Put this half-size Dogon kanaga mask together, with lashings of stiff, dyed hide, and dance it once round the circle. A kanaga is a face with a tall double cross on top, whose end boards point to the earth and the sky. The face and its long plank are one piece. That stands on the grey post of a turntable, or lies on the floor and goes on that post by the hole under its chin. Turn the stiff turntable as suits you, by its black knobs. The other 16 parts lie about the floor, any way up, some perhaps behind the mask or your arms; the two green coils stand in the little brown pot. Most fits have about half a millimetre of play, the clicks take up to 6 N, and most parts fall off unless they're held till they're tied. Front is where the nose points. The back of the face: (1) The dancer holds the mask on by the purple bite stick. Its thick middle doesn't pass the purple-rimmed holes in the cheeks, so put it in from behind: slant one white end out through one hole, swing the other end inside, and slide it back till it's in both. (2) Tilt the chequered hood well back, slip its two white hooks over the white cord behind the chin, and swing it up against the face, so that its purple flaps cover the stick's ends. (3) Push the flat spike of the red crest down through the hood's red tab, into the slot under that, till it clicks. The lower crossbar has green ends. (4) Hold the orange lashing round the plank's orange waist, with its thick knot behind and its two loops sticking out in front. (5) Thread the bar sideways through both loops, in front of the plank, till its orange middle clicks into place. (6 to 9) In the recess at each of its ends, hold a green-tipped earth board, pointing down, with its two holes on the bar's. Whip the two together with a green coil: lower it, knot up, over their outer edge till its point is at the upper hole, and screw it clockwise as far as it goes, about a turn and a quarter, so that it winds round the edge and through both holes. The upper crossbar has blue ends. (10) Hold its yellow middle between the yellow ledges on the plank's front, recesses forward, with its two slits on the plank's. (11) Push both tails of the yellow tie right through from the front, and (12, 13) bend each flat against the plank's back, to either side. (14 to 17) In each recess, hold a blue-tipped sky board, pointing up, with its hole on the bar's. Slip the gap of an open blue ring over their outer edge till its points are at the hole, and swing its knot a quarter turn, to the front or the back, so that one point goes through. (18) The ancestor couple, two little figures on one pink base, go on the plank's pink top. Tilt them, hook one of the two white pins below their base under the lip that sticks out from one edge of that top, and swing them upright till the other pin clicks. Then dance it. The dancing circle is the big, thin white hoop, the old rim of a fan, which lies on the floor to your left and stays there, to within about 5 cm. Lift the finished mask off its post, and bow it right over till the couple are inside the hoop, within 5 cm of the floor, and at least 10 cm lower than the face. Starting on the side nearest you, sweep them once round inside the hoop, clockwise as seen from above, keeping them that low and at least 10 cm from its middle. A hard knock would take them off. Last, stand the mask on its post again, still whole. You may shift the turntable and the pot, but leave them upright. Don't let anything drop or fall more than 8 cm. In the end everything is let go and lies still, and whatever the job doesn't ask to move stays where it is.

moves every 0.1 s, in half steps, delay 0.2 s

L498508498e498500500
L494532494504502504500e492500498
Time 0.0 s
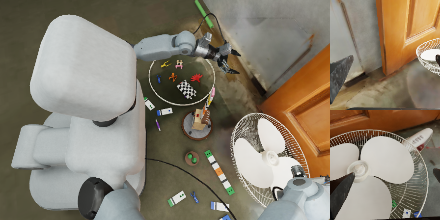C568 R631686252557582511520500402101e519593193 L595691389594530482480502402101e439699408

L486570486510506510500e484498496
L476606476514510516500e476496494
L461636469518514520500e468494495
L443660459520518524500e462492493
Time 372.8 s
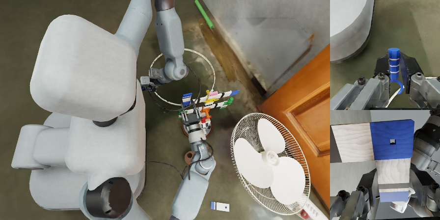C568 R525701349476487596403499475041e503698196 L468737377441580508486480597013e495601418

L618404378489498464490e486358382
L596402378491498464490e462362371
L568416391493498468490e444380373
L542438417496498474490e442412393
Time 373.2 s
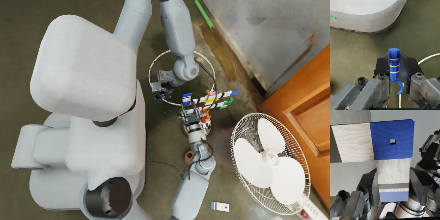C568 R525701349476487596403499475041e503698196 L491720354460591498479492597013e496578399

L521464454498500484490e457450433
L506486484e482482474
L500498496
hold
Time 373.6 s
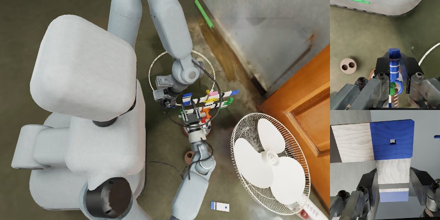C568 R525701349476487596403499475041e503698196 L499709339474596495477499597013e486561380

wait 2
L508504500500500496490
L516506502502500494490
L514506502502500494490
L508504502e504508514
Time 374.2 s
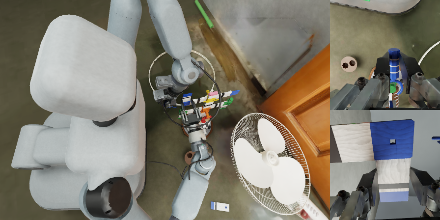C568 R525701349476487596403499475041e503698196 L500710339476597495477499597013e486561380

L508504502500500498490e504508516
L510506502500498496490
L514506502502498494490
L512506502
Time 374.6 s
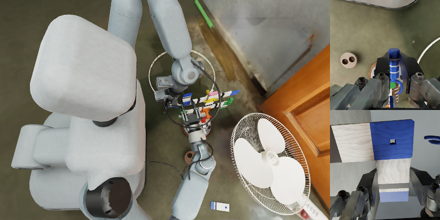C568 R525701349476487596403499475041e503698196 L502711340479598496476499597013e487562381

L506504502
hold
hold
hold
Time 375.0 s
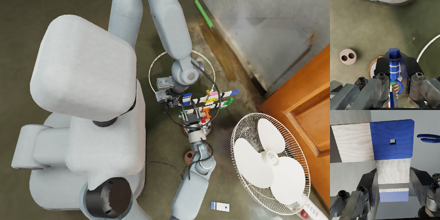C568 R525701349476487596403499475041e503698196 L504711340481598497476499597013e487562381

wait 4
L502502502500500498490
L504502502502500496490
L506502502502500496490
L506500502500500496490
L508500502500500496490
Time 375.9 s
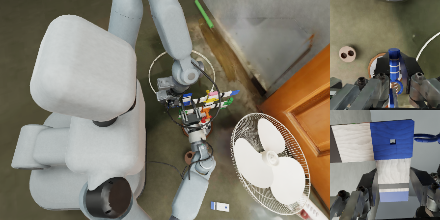C568 R525701349476487596403499475041e503698196 L506712340483599497476498597013e487562381

L508500502502500496490
L508502502
L508502502500502496490
L510502504500500494490
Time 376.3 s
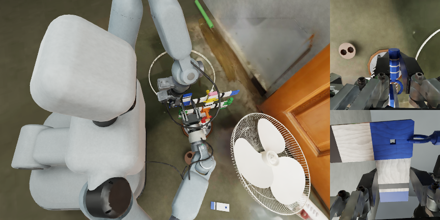C568 R525701349476487596403499475041e503698196 L507712341486599498475498597013e487562381

L508500502
L506500502502500496490
L510500502
L506500502
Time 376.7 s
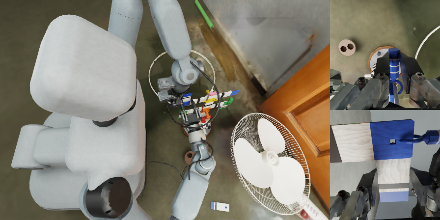C568 R525701349476487596403499475041e503698196 L509713341489599498475499597013e487562381

hold
hold
hold
hold
